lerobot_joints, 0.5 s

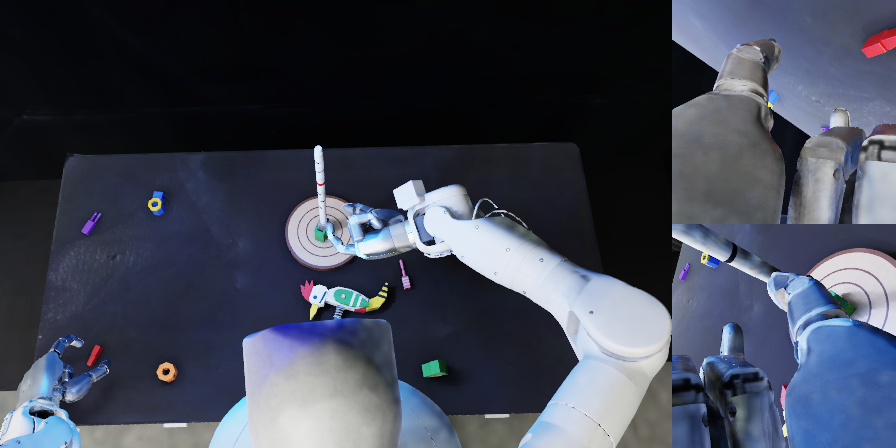R joints 87 -42 -13 84 129 -49 -25, 486 -10 187, 65 72 -25, 74 -67 1, 34, tips -49 -72 202, -46 -116 202, -26 -75 100, -5 -78 94, 13 -85 83. L joints 65 -113 -26 117 -60 -36 -3, 243 463 84, 40 -36 -84, 52 84 -12, 60, tips -50 63 199, -51 134 200, -25 76 99, -4 79 94, 15 84 84. Camera 67 -8 1231, 36 0 -93, -1 -100 -1
{"right_j1.pos": 87.0, "right_j2.pos": -41.8, "right_j3.pos": -13.1, "right_j4.pos": 84.1, "right_j5.pos": 129.4, "right_j6.pos": -49.3, "right_j7.pos": -24.9, "right_grip.pos": 36, "right_thumb_x.pos": -48.7, "right_thumb_y.pos": -72.2, "right_thumb_z.pos": 201.7, "right_index_x.pos": -46.1, "right_index_y.pos": -116.0, "right_index_z.pos": 201.5, "right_middle_x.pos": -25.7, "right_middle_y.pos": -75.5, "right_middle_z.pos": 100.0, "right_ring_x.pos": -4.7, "right_ring_y.pos": -78.0, "right_ring_z.pos": 93.8, "right_little_x.pos": 13.4, "right_little_y.pos": -84.8, "right_little_z.pos": 83.4, "left_j1.pos": 65.4, "left_j2.pos": -113.4, "left_j3.pos": -26.2, "left_j4.pos": 117.2, "left_j5.pos": -60.3, "left_j6.pos": -35.6, "left_j7.pos": -3.3, "left_grip.pos": 62, "left_thumb_x.pos": -50.0, "left_thumb_y.pos": 63.0, "left_thumb_z.pos": 198.9, "left_index_x.pos": -50.8, "left_index_y.pos": 134.0, "left_index_z.pos": 199.9, "left_middle_x.pos": -24.5, "left_middle_y.pos": 76.5, "left_middle_z.pos": 99.5, "left_ring_x.pos": -4.3, "left_ring_y.pos": 78.6, "left_ring_z.pos": 94.1, "left_little_x.pos": 14.8, "left_little_y.pos": 84.2, "left_little_z.pos": 84.0}

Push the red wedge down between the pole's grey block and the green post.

{"right_j1.pos": 86.8, "right_j2.pos": -42.5, "right_j3.pos": -13.3, "right_j4.pos": 84.9, "right_j5.pos": 129.0, "right_j6.pos": -49.0, "right_j7.pos": -25.0, "right_grip.pos": 38, "right_thumb_x.pos": -48.6, "right_thumb_y.pos": -72.3, "right_thumb_z.pos": 201.6, "right_index_x.pos": -46.0, "right_index_y.pos": -115.7, "right_index_z.pos": 201.4, "right_middle_x.pos": -25.7, "right_middle_y.pos": -75.4, "right_middle_z.pos": 100.1, "right_ring_x.pos": -4.7, "right_ring_y.pos": -78.0, "right_ring_z.pos": 93.8, "right_little_x.pos": 13.4, "right_little_y.pos": -84.9, "right_little_z.pos": 83.4, "left_j1.pos": 62.3, "left_j2.pos": -112.4, "left_j3.pos": -26.6, "left_j4.pos": 117.7, "left_j5.pos": -60.3, "left_j6.pos": -43.0, "left_j7.pos": -6.8, "left_grip.pos": 62, "left_thumb_x.pos": -50.0, "left_thumb_y.pos": 63.0, "left_thumb_z.pos": 198.9, "left_index_x.pos": -50.9, "left_index_y.pos": 134.1, "left_index_z.pos": 199.9, "left_middle_x.pos": -24.6, "left_middle_y.pos": 76.5, "left_middle_z.pos": 99.4, "left_ring_x.pos": -4.3, "left_ring_y.pos": 78.6, "left_ring_z.pos": 94.1, "left_little_x.pos": 14.8, "left_little_y.pos": 84.2, "left_little_z.pos": 84.0}
